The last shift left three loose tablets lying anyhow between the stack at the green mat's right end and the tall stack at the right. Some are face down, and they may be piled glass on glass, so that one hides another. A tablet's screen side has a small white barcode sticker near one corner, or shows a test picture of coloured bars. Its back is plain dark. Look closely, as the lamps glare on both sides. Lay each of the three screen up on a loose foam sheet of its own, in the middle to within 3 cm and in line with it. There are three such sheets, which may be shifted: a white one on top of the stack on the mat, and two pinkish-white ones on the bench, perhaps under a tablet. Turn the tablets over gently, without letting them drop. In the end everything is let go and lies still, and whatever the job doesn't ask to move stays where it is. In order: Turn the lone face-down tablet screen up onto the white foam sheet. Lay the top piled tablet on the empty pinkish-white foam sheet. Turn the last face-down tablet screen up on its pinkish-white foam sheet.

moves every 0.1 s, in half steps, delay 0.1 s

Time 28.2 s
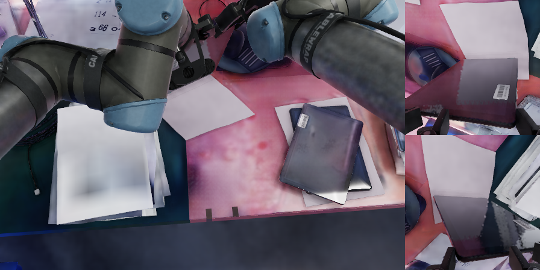C563 R508636387446584510436467431062 L487637375507586550409526467074

R498466462 L506466468502504500500
R498466462 L506466468
R498466462500502500500 L506464468500506500500
R498466462 L506464468
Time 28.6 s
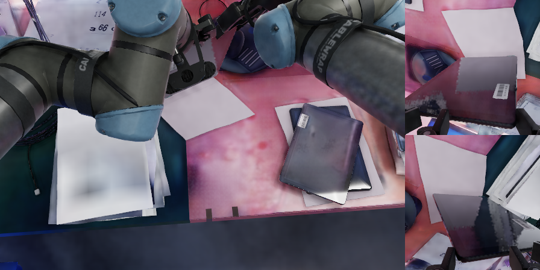C563 R508631381446583511435467432062 L487631370507586551409526469074

R498466462498504500500 L506462468498506496500
R500466462496504500500 L505462470498506496500
R500464462496504498500 L505462470498506496500
R498468464496504498500 L503464474498506498500
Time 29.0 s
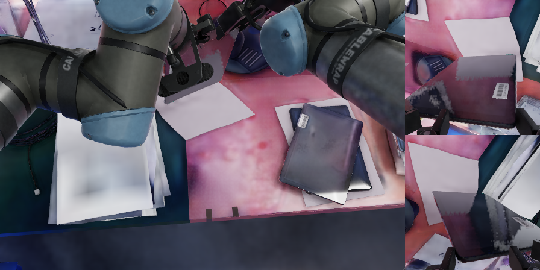C563 R509625375447584511433466434062 L488626364509587549408526471074

R496470468496504498500 L503468474498506496500
R494472468496504500500 L499468474496506496500
R492472464494504498500 L497468470496506496500
R488474463494504498500 L493470472496506496500
